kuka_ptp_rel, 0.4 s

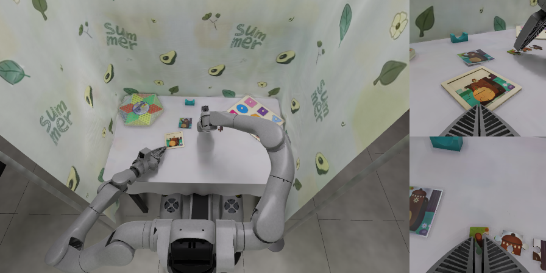R joints 29 -20 -126 -89 157 -19 -45, 661 -20 30, 50 7 -86, 15 -99 1, 10. L joints 123 61 -21 -133 -59 25 -2, 518 203 19, 78 -46 -42, -51 -86 0, 0. Camera -153 -44 1177, 55 2 -84, 2 -100 -1

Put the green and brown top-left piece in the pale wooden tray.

R: PTP_REL {A1 -0.78, A2 0.67, A3 -0.06, A4 1.57, A5 -0.41, A6 -0.39, A7 0.56}
R: GRIP(29.0)
